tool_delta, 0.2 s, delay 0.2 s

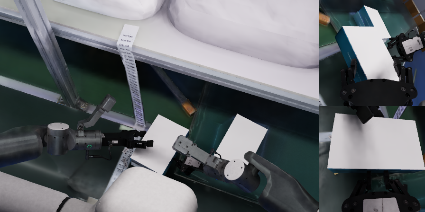R 62 1146 377, -59 68 43, 48 -14 87, 23. L -43 1119 424, 95 30 14, 31 -69 -65, 70. Camera 1279, 0 90 43, 100 0 0

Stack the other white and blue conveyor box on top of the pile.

R490513481500501500501 L503521527497499500500
